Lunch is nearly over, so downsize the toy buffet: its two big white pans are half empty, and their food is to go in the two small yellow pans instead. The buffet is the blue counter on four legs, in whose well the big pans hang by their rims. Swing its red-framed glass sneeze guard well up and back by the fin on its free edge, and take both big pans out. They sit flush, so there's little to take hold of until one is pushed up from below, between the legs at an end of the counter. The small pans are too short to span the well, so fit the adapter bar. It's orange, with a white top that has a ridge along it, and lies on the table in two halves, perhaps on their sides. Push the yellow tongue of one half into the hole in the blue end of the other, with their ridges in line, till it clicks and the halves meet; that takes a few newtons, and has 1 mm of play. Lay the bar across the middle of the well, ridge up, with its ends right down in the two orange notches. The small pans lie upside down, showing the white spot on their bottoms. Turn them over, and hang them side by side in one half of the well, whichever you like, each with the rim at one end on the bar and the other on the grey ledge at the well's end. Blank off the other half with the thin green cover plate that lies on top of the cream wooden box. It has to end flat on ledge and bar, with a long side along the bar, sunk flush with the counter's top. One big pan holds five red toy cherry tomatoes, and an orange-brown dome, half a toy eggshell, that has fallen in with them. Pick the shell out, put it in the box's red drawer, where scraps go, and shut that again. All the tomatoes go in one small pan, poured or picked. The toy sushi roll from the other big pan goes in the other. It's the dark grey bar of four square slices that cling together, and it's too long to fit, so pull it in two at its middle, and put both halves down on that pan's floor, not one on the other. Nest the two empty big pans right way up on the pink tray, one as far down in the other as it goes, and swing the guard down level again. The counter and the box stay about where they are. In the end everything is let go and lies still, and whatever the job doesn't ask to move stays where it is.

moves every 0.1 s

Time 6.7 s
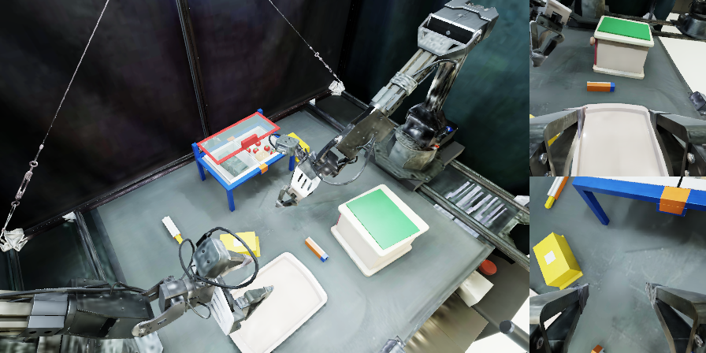C550 R511650361442581503458473413064 L498634303581539544448514584063

R505499501505494498485
R509497501510488496485
R512496501512484495491
R512493500512483495500
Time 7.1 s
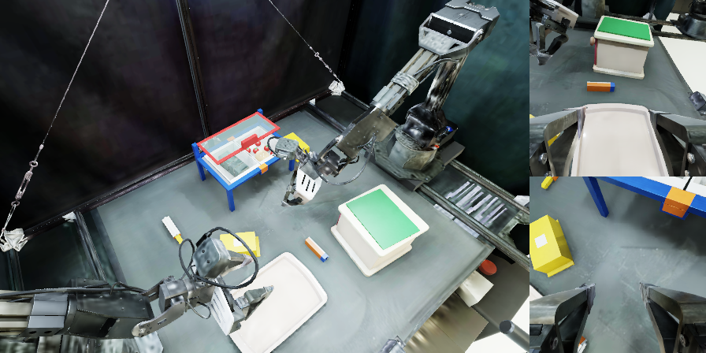C550 R514651362446584505471487405049 L498634303581539544448514584063

R512492499511483495500
R512492499510483495500
R512491499509483495500
R513491499509482495500
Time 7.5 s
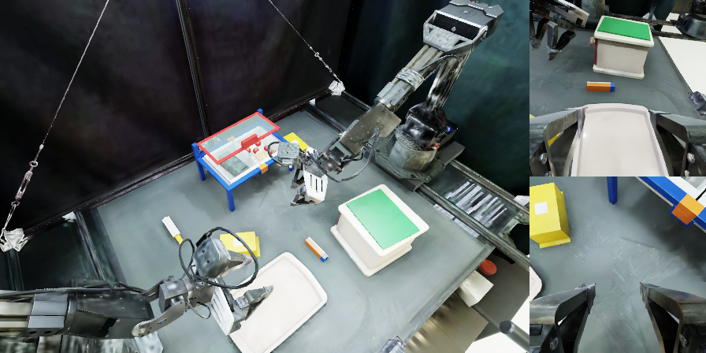C550 R518650363451587506492502400049 L498634303581539544448514584063

R513491499509482494500
R513492499509482494500
R512493499508482494500
R512492498507481494500
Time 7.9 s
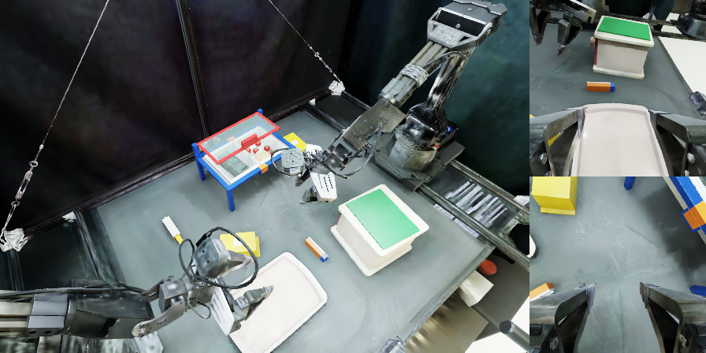C550 R523649363458590506517515403049 L498634303581539544448514584063

R512491497506481494500
R512492498506481493500
R510492498504484494500 L499499515500498503500
R507492498503487496500 L498497530500497507500
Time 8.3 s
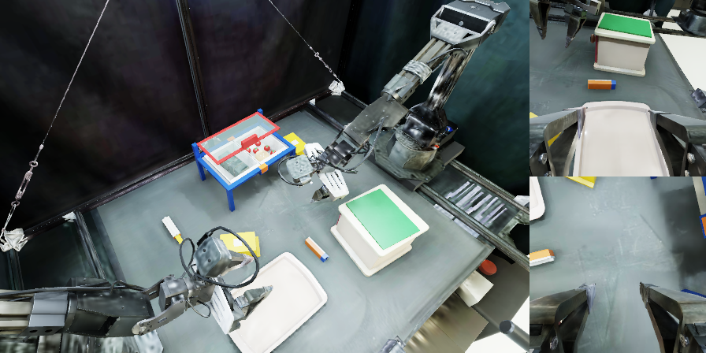C550 R528648364465593505540520411049 L497634305579542544447513584063

R505491498502488497500 L498494543501495508500
R502492498501492498500 L500493533501497506500
R503492498501492498500 L501493532503498508500
R503492498501489497500 L501493535503499511500
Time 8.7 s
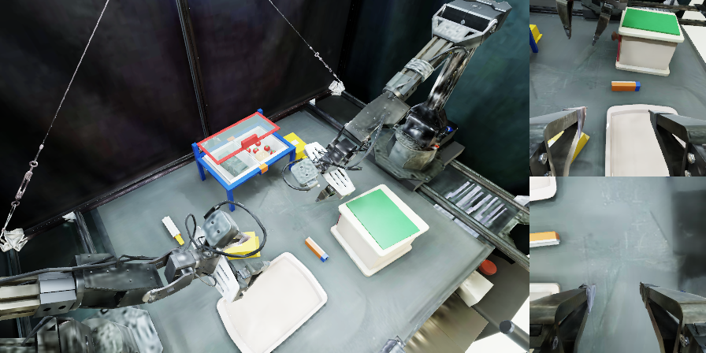C550 R531648364469595505553521418049 L496633316573550547442507581063

R504491498501487497500 L500492543503498513500
R505491498501487496500 L498492546505498515500
R505491499501486496500 L499492547507499517500
R503491500500489497500 L500492538506499514500
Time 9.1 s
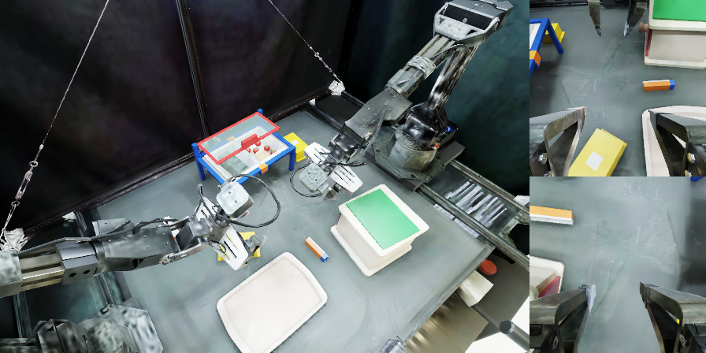C550 R534647364475597503569520430049 L495633331561560551440493580063

R503490499499487497500 L500492538506498515500
R505491500499484496500 L499491541507498517500
R503492500499489497500 L500491532506499512500
R505493500499489496500 L499490533508498513500
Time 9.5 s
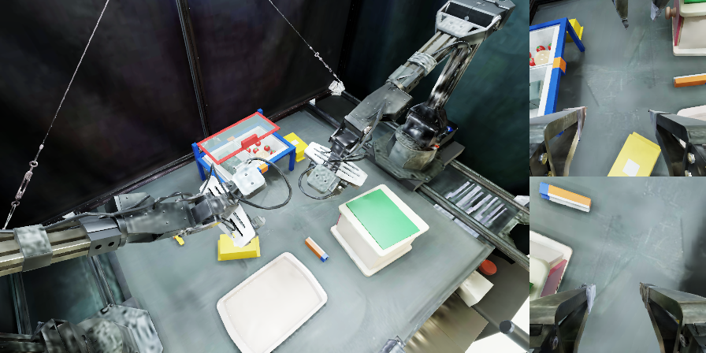C550 R537646364480598500581517444049 L494632342548568556442477578063

R506492500499485496500 L499490537509498516500
R508491500498481495500 L499489544511497518500
R509492501498481495500 L498489544512496519500
R510493501497481494500 L498488543513495518500
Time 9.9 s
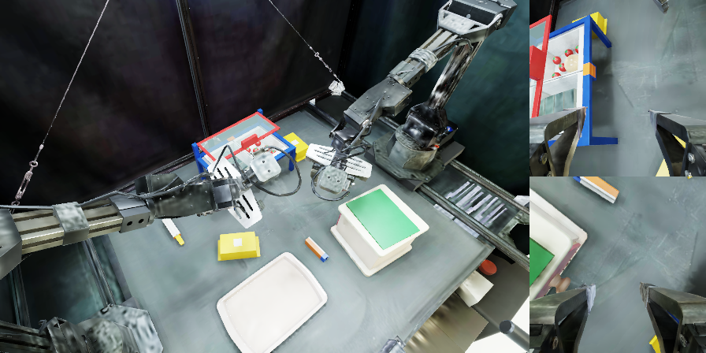C550 R540645364487599496593511466049 L492631355530570565447456572063

R511494501497481494500 L498487542514495518500
R511494501495481494500 L500487541515495517500
R511494501495481495500 L501487539516495517500
R512494502494481495500 L502486538517495516500
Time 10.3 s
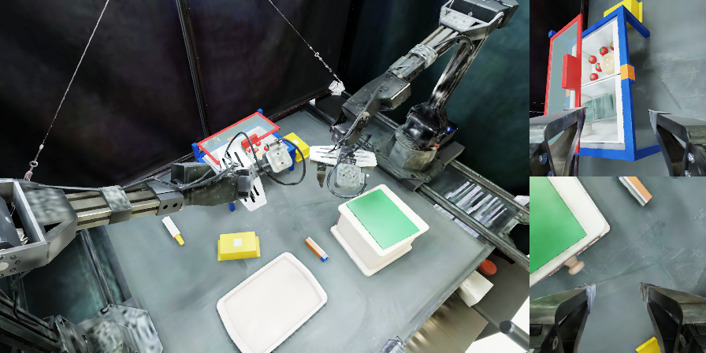C550 R545643364496599490600503492049 L490630368509564576455434560063

R513494501494481495500 L501485537518495515500
R512494501493482495500 L501485537518495514500
R512495501492482495500 L501484537519495513500
R512495501492483496500 L502484535519495512500
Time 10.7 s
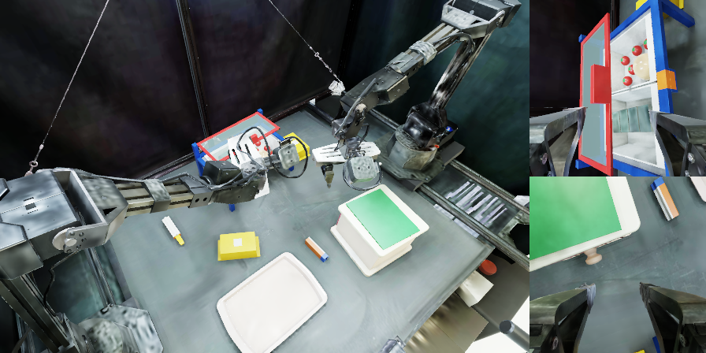C550 R549642365505598483598498518049 L489628380493549587467417544063

R511496501492485497500 L502484531518496511500
R509496500493489498500 L502484524515496507500
R509496500492487497500 L502485514510498503500
R511496500491484497500 L502485508506499499500
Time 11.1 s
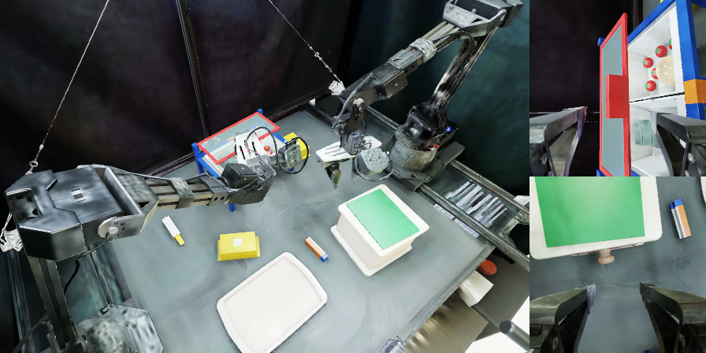C550 R552641365511597477593498537049 L489628386486536592475409532063

R510500499492488498500 L502486504504499498500
R507504498494494499500 L502487504503499497500
R505506497496497499500 L502487503503499497500
R503506497497498499500 L502487503503499497500
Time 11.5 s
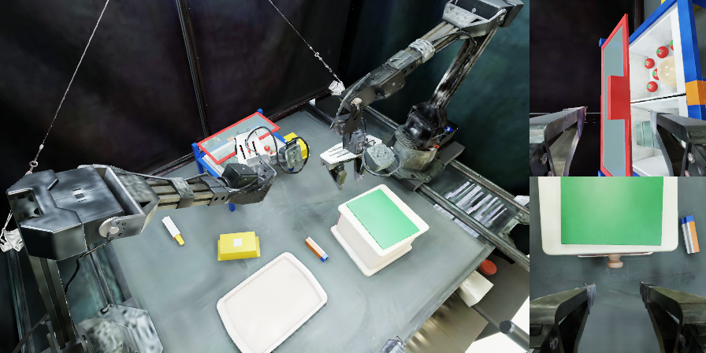C550 R555642365515595472589499546049 L489627387486536592475408532063

R504507497497498499500 L502487503503499497500
R504507497497497499500 L502488503503499497500
R503506498498498499500 L502488503503499497500
R502503499 L502488503503499498500
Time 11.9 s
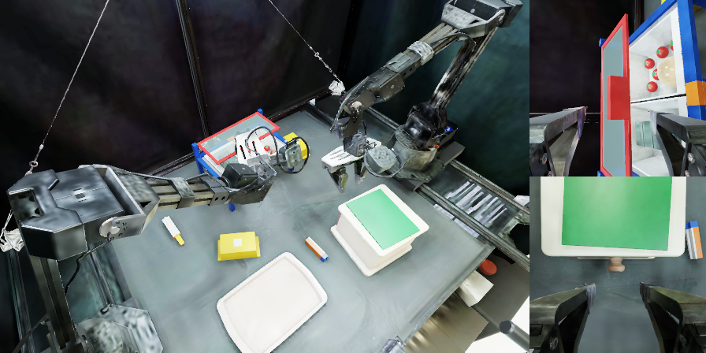C550 R556644364516594471587501549049 L489627387486536592475408532063

R501502499 L502487503503499497500
L502488503503499497500
L502487503503499497500
L502487503503500497500
L502487503503500497500
L501487502503499497500
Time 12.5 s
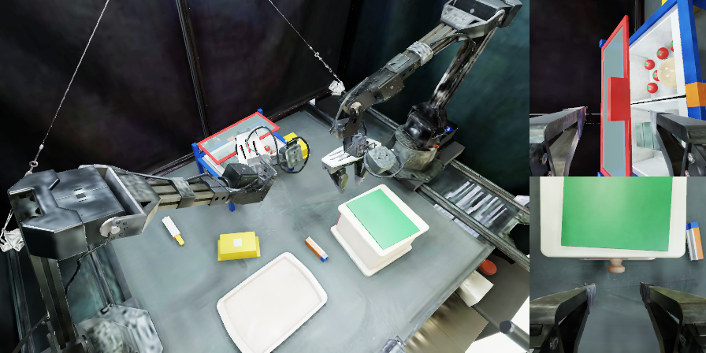C550 R556645364516594471587500549049 L489627387487536592475408532063

L501487502502499497500
L501487502502499497500
L501488502502499498500
L501486503503499498500
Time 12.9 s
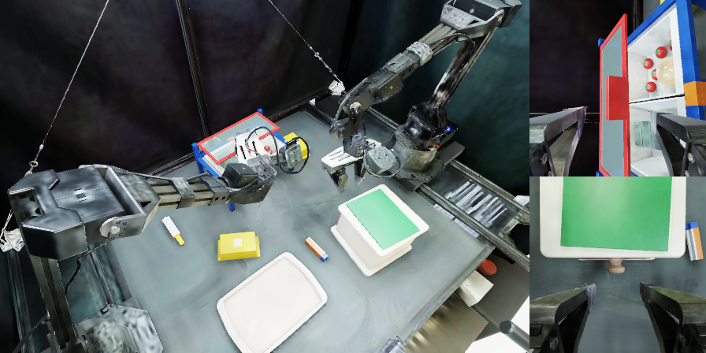C550 R556645364516594470587500549049 L489628387486536592475409532063

L501486503503499498500
L501486503503499498500
L501486503503500498500
L502487503503500498500
L501487503503499498500
L501487503503499498500
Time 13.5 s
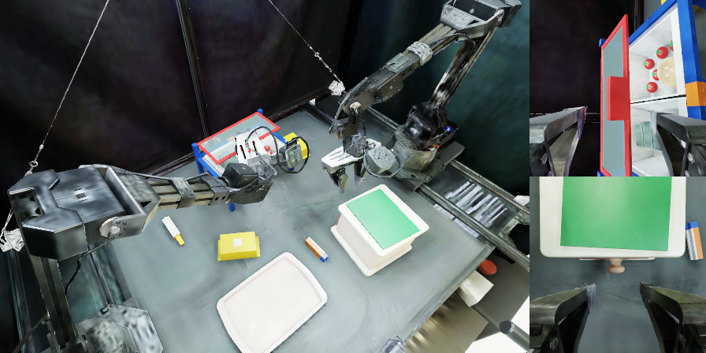C550 R556645364516594470587500549049 L489627387486536592475409532063

L501487502503499497500
L501487502503499497500
L501487502503499497500
L501487502503500498500
L501487502503500498500
L501487502503499497500
L501488502502499497500
L501488502502499497500
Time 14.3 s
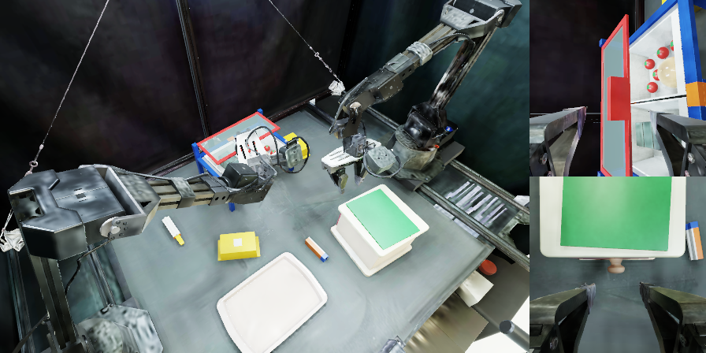C550 R556645364516594470587500549049 L489627387486536592475409532063

L501487502503499497500
L501488502503499498500
L501487503503499498500
L501487503503499497500
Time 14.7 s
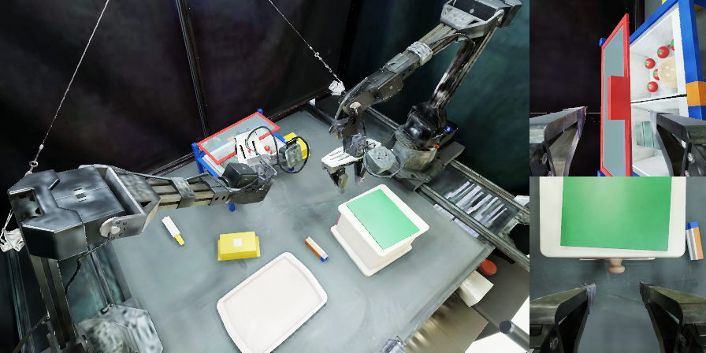C550 R556645364516594470587500549049 L489627387486536592475409531063

L501487503503500498500
L502487502503500498500
L502488502502499498500
L501488502502499497500
L501487503503499497500
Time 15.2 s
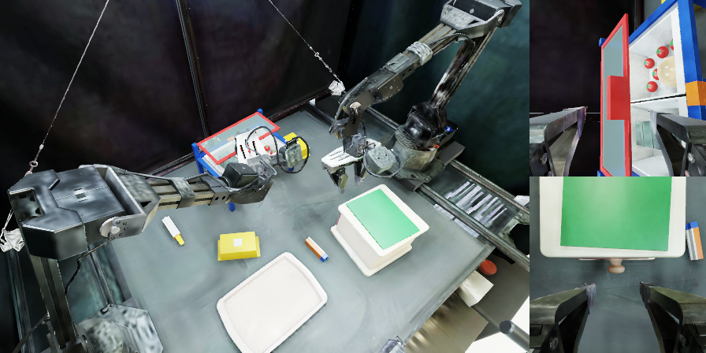C550 R556645364516594470587500549049 L489627387486536592475409532063

L501487503503499497500
L501487502503500498500
L501487502503500498500
L501488502503499498500
L501488502502499497500
